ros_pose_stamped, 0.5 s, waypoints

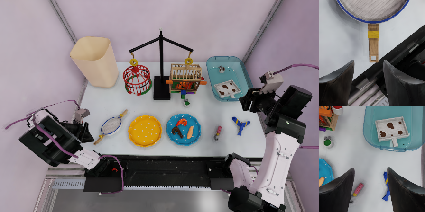R 254 -349 285, 90 13 -42, 15 -99 1, 48. L 146 396 82, 24 -56 -79, -49 -77 40, 43. Camera -123 9 849, 51 3 -86, 1 -100 -3
right_pose: {position: {x: 0.2537, y: -0.3487, z: 0.2850}, orientation: {x: -0.839, y: -0.064, z: -0.539, w: 0.038}}
right_gripper: {position: 0.0485}
left_pose: {position: {x: 0.1463, y: 0.3960, z: 0.0818}, orientation: {x: 0.922, y: -0.213, z: 0.191, w: 0.262}}
left_gripper: {position: 0.0433}

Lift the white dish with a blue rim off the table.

right_pose: {position: {x: 0.2533, y: -0.3477, z: 0.2844}, orientation: {x: -0.839, y: -0.065, z: -0.538, w: 0.041}}
right_gripper: {position: 0.0492}
left_pose: {position: {x: 0.1465, y: 0.3781, z: 0.0806}, orientation: {x: 0.909, y: -0.192, z: 0.246, w: 0.277}}
left_gripper: {position: 0.0438}
